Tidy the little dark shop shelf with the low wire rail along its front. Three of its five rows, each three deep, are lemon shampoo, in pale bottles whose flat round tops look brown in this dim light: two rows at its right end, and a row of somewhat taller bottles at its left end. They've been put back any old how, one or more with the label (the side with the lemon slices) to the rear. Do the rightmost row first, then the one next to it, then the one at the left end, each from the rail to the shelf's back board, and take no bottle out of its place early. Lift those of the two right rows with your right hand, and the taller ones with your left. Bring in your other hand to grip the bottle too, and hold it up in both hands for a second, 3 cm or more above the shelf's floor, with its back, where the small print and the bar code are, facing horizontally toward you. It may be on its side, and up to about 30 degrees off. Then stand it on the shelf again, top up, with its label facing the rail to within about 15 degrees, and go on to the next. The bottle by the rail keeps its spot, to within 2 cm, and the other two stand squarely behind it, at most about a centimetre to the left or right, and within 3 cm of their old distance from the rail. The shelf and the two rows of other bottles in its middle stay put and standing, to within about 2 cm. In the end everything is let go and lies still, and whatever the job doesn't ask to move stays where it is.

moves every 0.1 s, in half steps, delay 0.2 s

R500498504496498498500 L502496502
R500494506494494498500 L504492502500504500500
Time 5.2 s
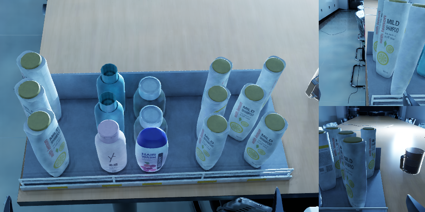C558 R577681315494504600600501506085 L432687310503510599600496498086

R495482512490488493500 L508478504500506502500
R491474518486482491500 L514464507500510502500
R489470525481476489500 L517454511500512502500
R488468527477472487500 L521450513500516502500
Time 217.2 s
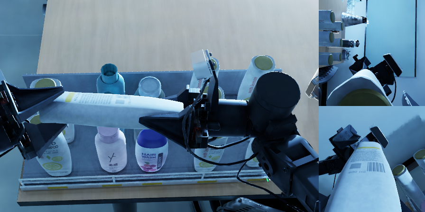C558 R503638328400500505503569573059 L473640332586500550501400498084

R500490504419502507490 L496494502
R500490504421500508490 L496492502
R500490504432502506490 L498494502
R500490504462502506490
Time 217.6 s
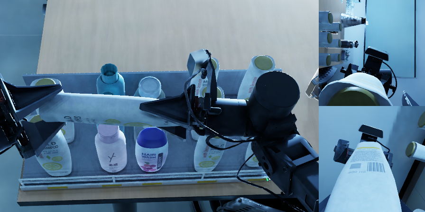C558 R503638328400500505501598522059 L473638332586500551501400498084

R500490504486502503490 L498506502
R500488504 L498506502
R500490504 L498506502
R502490504 L498506502
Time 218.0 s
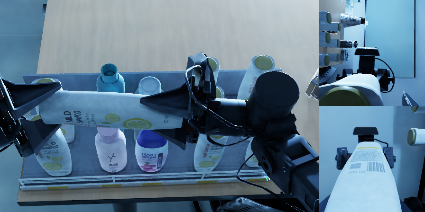C558 R503638329400500505500600499059 L473637332586500551501400498084

R502488504 L500504502
R500490504 L500504502
R500492502 L500504502
R500496502
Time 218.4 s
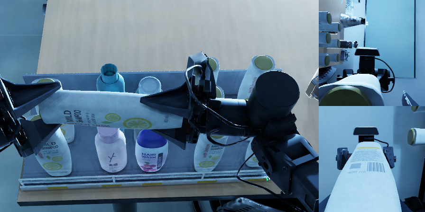C558 R503638329400500506500600498059 L473637332586500551501400498084

hold
hold
hold
hold
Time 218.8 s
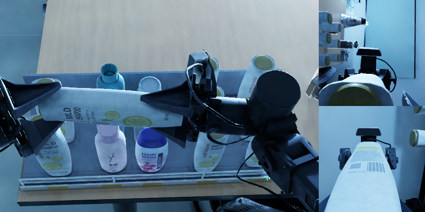C558 R503637329400499506499600499059 L473637332586500551501400499084

hold
L500500500500498500460
L500500500500498500460
L500498498500500500460
L502498496502500500460
L502498498502500500460
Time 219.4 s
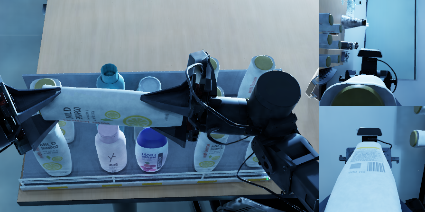C558 R503637329400499506499600499059 L473638333585501552501400499050

L500498498500500500460
L500498500502500500460
R502506500500500500527 L500494498
R504512500500500500527 L500488498504500500490
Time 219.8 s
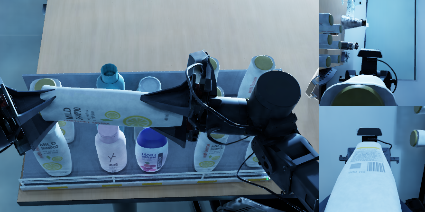C558 R503637329400499506499600499059 L473638333585501552501400499046

R516522499500500500523 L500484498506500498490
R526538497492500498506 L500476496510502499490
R546536495490498495500 L500476496510502499490
R561526491490496495500 L500478496508502498490
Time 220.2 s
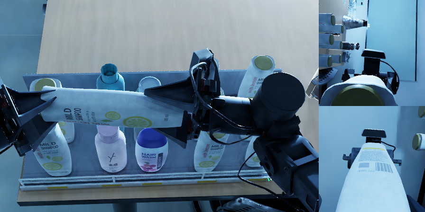C558 R505637329400497507497600504085 L472638333585502553502400500046

R569520490492496498500 L498474500508500502490
R567522488490496497500 L494470506510498507490
R553522487490496497500 L483466517509496517490
R539520488490496497500 L474466529507492524490
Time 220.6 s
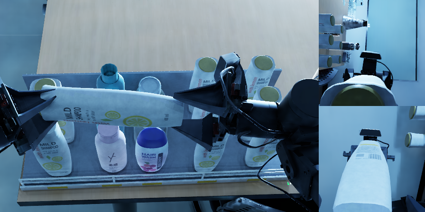C558 R517638329400497508497600504085 L472637333585502553503400499046

R518520493490496497500 L468464536506488532490
R506518494488496497500 L464464540506488536490
R500518496488496497500 L461466544506488540490
R500518496488498497500 L461466544506488540490
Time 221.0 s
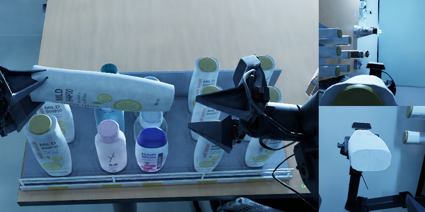C558 R523638328400497507497600505085 L468632339580515558519402498046

R500520496488498497500 L464466540508488541490
R500518498488498497500 L464466540508490541490
R500516498492498498500 L464468540510490541490
R500512498 L464472540510490539490
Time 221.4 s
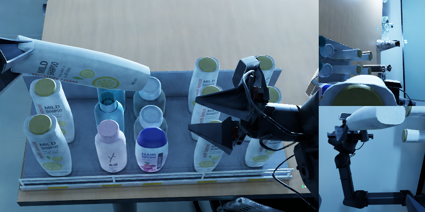C558 R523639328400497507498600503085 L461628347570532564542409500046

R500508500 L466478540510490539490
L468478540512492539490
L472486540512492541490
L474492541512494541490
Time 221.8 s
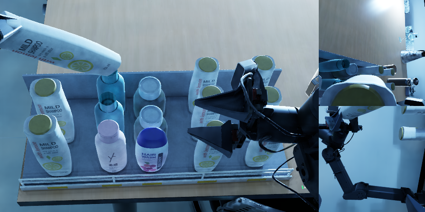C558 R523640328400498506498600500085 L452625357551549571567426503046

L478506539512494541490
L480514539512496541490
L490528539508498541490
L496536540504500540490
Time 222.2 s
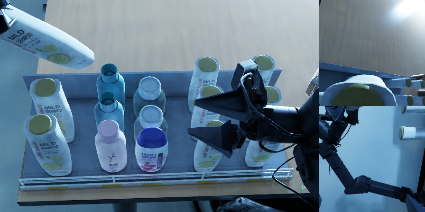C558 R523640328400499506499600500085 L447628364533558574584446505046

L506544536498502536490
L512546531494502532490
L514548527492502528490
L515550523493502526490
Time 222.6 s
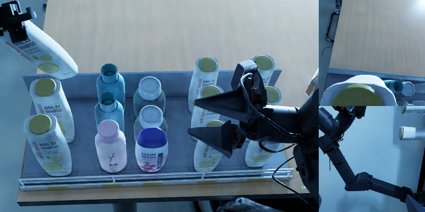C558 R523641328400499506499600500085 L446638370519567572594467506046

L515552523493500524490
L513554523491498522490
L515554525493498520490
L514552527495498518490
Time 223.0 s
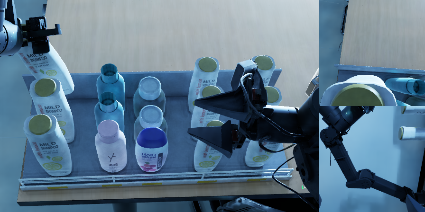C558 R523641328400499506499600500085 L450652374506577564599486507046

L511544525501498514490
L507538524503498512490
L501516518506498508490
L497508514508498504490
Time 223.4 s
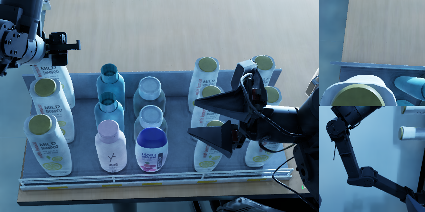C558 R523641328400499506499600500085 L453666377498582557600497507046

L495510512508498502490
L495510510508498502490
L495494510510498501490
L495488510512498501490
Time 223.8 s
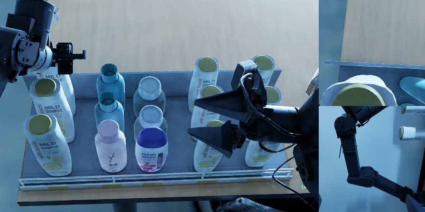C558 R523641328400499506499600500085 L454673377496583555600500507046

L498494508510498501490
L498500508508498500490
L498504506
L498504504
